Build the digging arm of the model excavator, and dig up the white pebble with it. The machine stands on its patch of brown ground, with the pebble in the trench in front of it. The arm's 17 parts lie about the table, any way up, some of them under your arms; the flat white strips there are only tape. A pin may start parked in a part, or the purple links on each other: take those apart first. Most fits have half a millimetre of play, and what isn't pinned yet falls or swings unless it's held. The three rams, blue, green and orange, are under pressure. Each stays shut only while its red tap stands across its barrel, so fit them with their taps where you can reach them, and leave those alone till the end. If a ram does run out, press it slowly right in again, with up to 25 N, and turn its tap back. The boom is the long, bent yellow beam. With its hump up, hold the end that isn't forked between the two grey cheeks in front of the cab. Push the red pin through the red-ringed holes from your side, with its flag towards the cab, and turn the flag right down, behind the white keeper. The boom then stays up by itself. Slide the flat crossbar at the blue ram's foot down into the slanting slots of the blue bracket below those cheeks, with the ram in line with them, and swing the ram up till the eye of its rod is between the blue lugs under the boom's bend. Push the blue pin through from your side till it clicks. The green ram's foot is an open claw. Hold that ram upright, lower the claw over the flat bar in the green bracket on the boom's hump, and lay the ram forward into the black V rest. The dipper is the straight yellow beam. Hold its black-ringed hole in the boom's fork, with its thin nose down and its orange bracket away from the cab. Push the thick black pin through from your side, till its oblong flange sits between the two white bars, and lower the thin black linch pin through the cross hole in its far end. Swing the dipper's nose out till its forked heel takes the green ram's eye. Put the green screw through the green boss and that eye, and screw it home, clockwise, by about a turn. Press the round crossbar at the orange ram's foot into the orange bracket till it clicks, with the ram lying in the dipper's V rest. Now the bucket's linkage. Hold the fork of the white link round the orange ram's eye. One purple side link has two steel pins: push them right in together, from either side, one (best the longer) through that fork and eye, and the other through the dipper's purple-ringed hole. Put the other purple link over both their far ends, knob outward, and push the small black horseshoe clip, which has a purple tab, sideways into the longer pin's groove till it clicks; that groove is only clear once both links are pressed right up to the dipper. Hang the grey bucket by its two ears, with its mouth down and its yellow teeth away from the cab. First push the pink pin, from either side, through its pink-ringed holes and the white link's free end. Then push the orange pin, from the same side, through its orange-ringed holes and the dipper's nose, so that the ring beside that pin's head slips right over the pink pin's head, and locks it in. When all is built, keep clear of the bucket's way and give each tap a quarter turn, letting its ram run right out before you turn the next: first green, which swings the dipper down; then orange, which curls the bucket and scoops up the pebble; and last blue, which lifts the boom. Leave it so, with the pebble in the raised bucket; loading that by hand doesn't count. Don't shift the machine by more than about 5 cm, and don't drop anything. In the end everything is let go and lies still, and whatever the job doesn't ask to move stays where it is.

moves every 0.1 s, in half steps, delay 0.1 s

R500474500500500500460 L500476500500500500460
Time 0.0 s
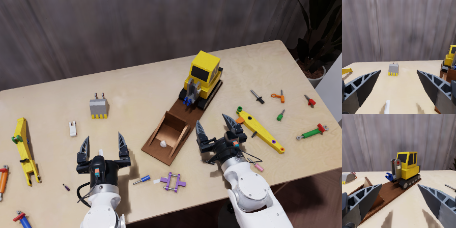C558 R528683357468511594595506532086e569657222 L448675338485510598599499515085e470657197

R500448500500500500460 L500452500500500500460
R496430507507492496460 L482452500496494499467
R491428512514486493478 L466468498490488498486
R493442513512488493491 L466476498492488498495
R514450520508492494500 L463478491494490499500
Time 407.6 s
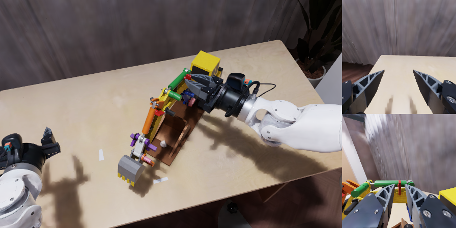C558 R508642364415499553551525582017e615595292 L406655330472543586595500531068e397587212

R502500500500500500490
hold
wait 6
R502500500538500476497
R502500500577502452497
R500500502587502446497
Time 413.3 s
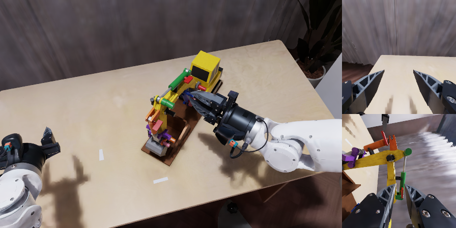C558 R510642349415500553509402515021e619592288 L406655330472543586595500531068e397587212

R474508436512498491500
R478508437512498491500
R478510435512500491500e501518496
R479510440514498491500e500520498
R488506462507498496500
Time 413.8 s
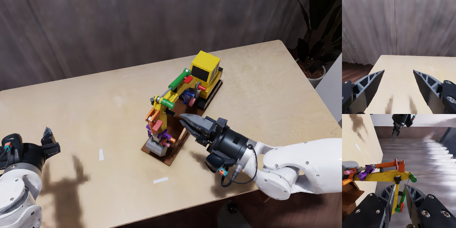C558 R503644333415500553500400501021e618595289 L406655330472543586595500531068e397587212

R488506473507500496500
R484508472510500494500
R485510470508498494500
R489508477507498496500
R493506486
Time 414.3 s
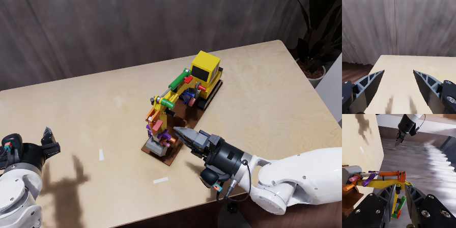C558 R500645325415500552494401491021e616597291 L406655330472543586595500531068e397587212

R491504496
R488502499502500499500
R487502503
R487502503
R486504505
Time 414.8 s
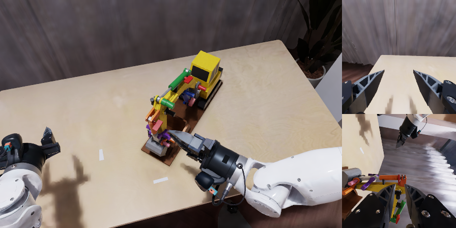C558 R497645325414500552494401489021e614598293 L406655330472543586595500531068e397587212

R489504504502500499500
R495502503
hold
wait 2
R489500510
R480500516498502501500
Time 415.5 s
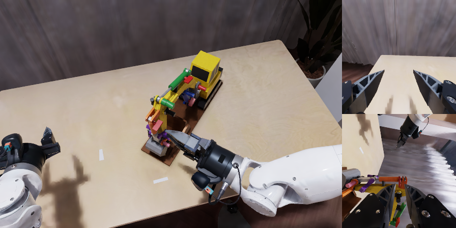C558 R495646325414500551493401488021e612599294 L406655330472543586595500531068e397587212

R485500511
R488502507
R488502509
R488500509
R489502510
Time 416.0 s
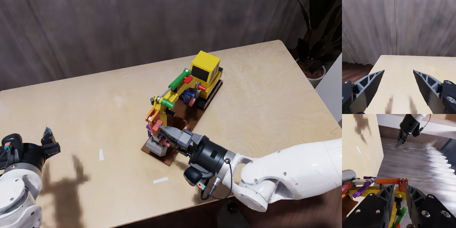C558 R490646328415500552494401489021e608600297 L406655330472543586595500531068e397587212

R492502506
R493502504
R490502506
R490502506
R495500505
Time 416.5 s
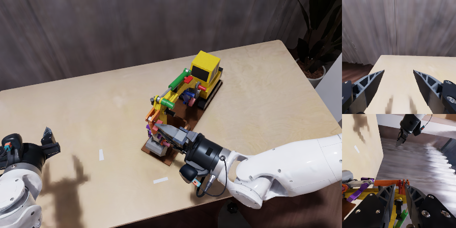C558 R488646330415500552494401489021e606600298 L406655330472543586595500531068e397587212

R500502502
R502502500500500500479
R502500500500500500479
R500500500500500500493
hold
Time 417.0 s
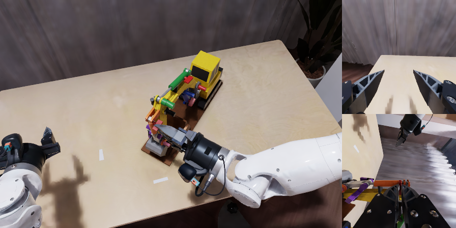C558 R488646330415500552494401489004e606601298 L406655330472543586595500531068e397587212

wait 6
R500500500462500524497
R502500500423500548497
R502500500411500553497
R502498500413500554497
R502498500413502554497
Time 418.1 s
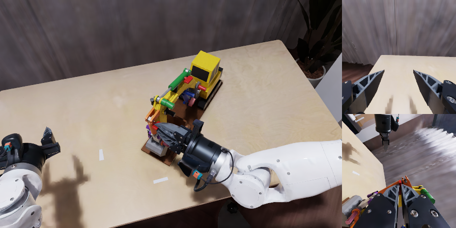C558 R488646330414500551525413542004e609605295 L406655330472543586595500531068e397587212

R502498500413502554497e519526474
R502498500413500554497e519526474
R502498500413502554497
R501498502454502530497
R501498502492500506497
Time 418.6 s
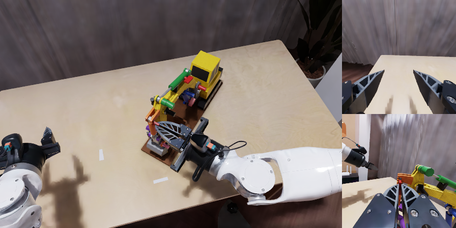C558 R488646330415500552552488585004e613609290 L406655330472543586595500531068e397587212

R503498503500500500523
R503498503500502500523
R501498502500500500515
hold
hold
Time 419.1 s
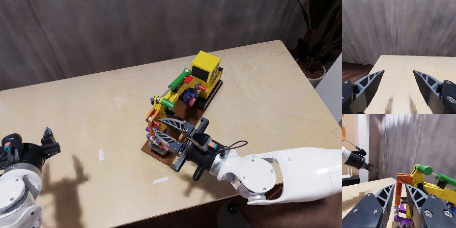C558 R488646330414500552551488585025e613610289 L406655330472543586595500531068e397587212

hold
hold
R511500496
R521500489
R527502480
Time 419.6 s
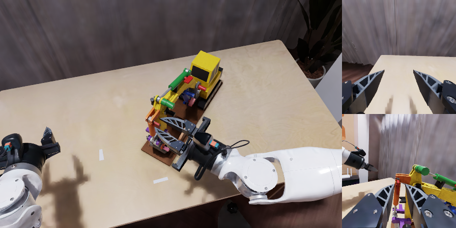C558 R490645330415499552552487585025e615609288 L406655330472543586595500531068e397587212

R526504477
R523504481
R513502487
R511504488
R511502488
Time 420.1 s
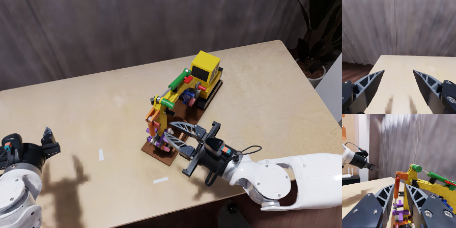C558 R495645326415500552552487585025e619607284 L406655330472543586595500531068e397587212

R513504489
R513502489
R511504486
R511504488
R506502491
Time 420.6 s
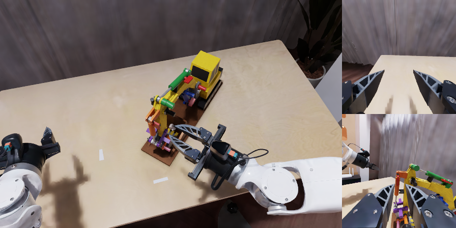C558 R498645324415500552551487585025e621606282 L406655330472543586595500531068e397587212

R501502494
R499502496
R499504498
R499504496
R501502496
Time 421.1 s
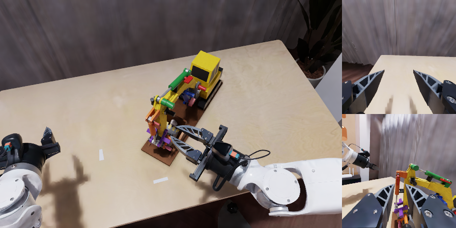C558 R499645324415500552552487585025e622605281 L406655330472543586595500531068e397587212

R499502496
R499502498
hold
R499502498
R499502498
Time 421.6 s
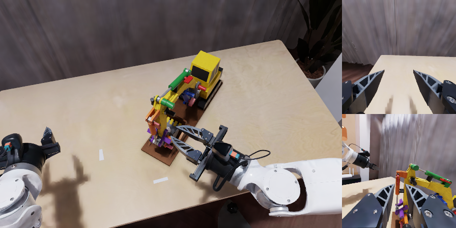C558 R499645324415500552552487585025e622605281 L406655330472543586595500531068e397587212

R499502498
hold
hold
hold
hold
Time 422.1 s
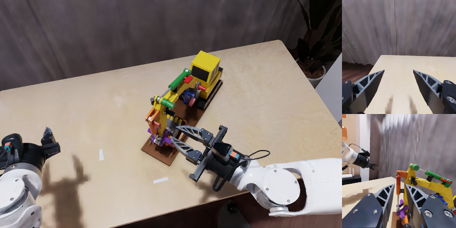C558 R499645324414500552551487585025e622605281 L406655330472543586595500531068e397587212

hold
R508510510491500504495
R516518520484502508495
R527522535480502514500
R532528538475500517500
R541532545472502516500
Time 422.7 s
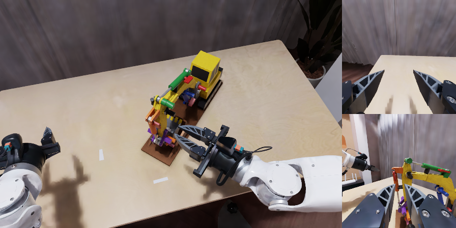C558 R502650328414500551551504586021e622605281 L406655330472543586595500531068e397587212

R543532543469502517500
R543532543471502518500
R543534543471504518500
R541534543469504517500
R540532540469502517500
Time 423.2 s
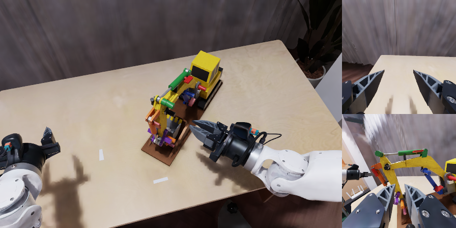C558 R512659338415500552548539579021e622605280 L406655330472543586595500531068e397587212

R540532540471500520500
R540536540471500520500
R537538542469502517500
R535536543469502517500e492524498
R531536544469502517500e487528501
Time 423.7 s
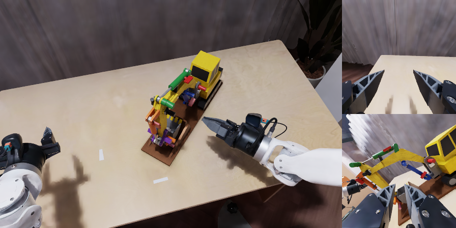C558 R521668347414501552538569562021e621609281 L406655330472543586595500531068e397587212

R530538546469502519500
R521536550471502520500
R516536553472502516500
R509522533484500508500
R501516529490502506500
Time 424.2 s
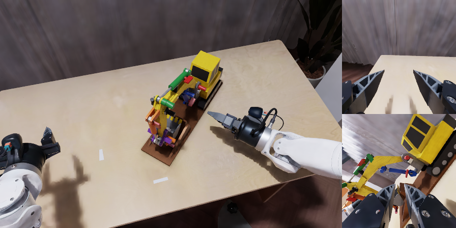C558 R526677358415501552525588539021e615616284 L406655330472543586595500531068e397587212

R493516531488502509500
R491514531488500509500
R496512524493500504500
R493506519498502501500
R490502514498502501500
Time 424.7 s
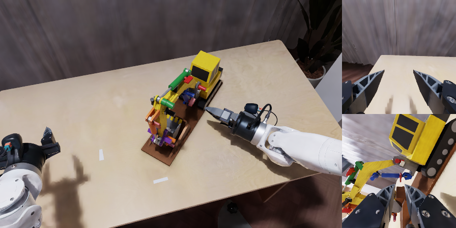C558 R525681364415501552519593531021e610620287 L406655330472543586595500531068e397587212

R489502512
R491502512498500501500
R490500514
R490498514
R493496513
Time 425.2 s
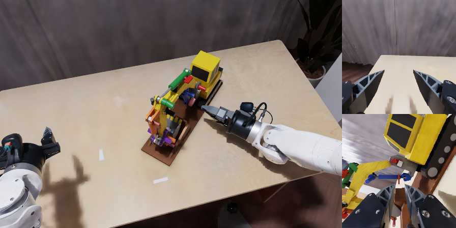C558 R522682366415501552518594528021e607622288 L406655330472543586595500531068e397587212

R498496508
R501496506
R501496504
R501496504
R501496504
R501496504
R501496504
R501498504
hold
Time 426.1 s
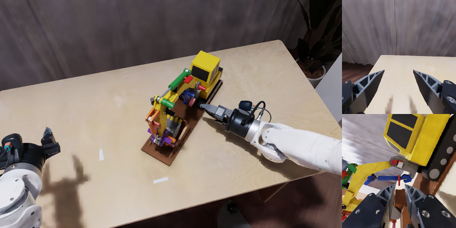C558 R521682368415501552518594529021e606622289 L406655330472543586595500531068e397587212

hold
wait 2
R488498507
R478498513500498502500
R481498510
R488500509
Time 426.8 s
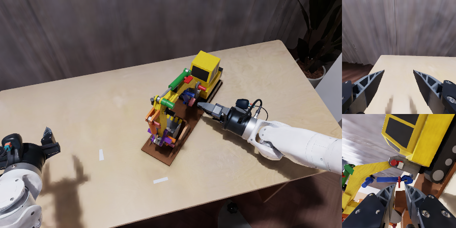C558 R518682369414500552517594528021e604623290 L406655330472543586595500531068e397587212

R488500509
R486498509
R488500507
R493500504
R493500504
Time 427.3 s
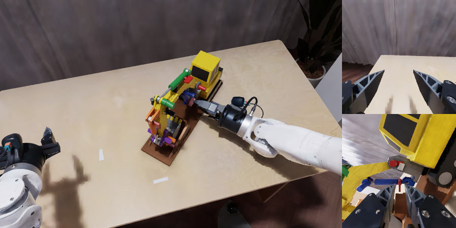C558 R515682371414500551517594529021e601624291 L406655330472543586595500531068e397587212

R490500508
R488500507
R495500503
hold
R502500500500500500479
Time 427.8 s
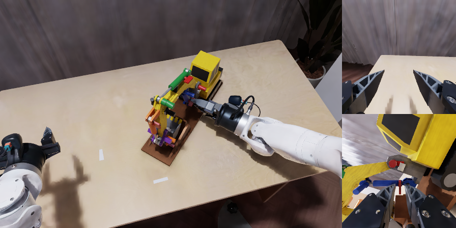C558 R513681372414500551517594529021e600624292 L406655330472543586595500531068e397587212

R500500500500500500479
R500500500500500500493
hold
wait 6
R502500500538500476497
R502500500577500452497
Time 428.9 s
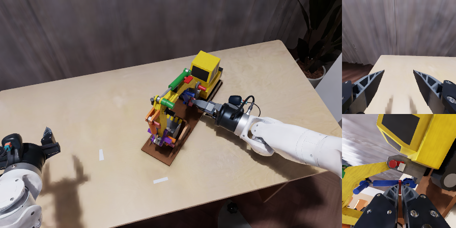C558 R513681372414500552521592534004e600624292 L406655330472543586595500531068e397587212

R500500500586500448497
R500500500586500448497
R498500500586500448497
R499500498586498448497e496492507
R499500498587498446497e496494507
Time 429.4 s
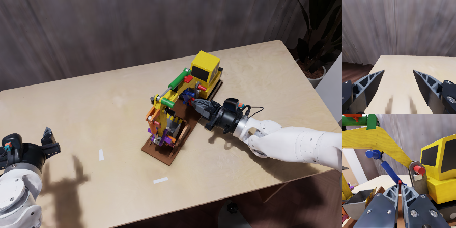C558 R514682373414500552551521584004e599621295 L406655330472543586595500531068e397587212

R499498498589500447497
R499498498557500466497
R499498496526498486497
R499500496504498499523
R499500498500498500523
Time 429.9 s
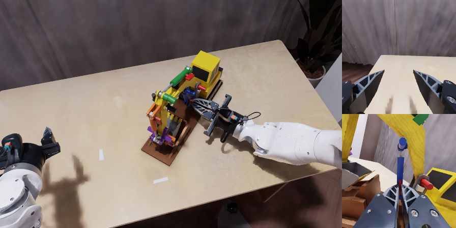C558 R514681373414500552549467581011e597620296 L406655330472543586595500531068e397587212

R499502498500500500515
hold
R499502496
R497502495
R499504498
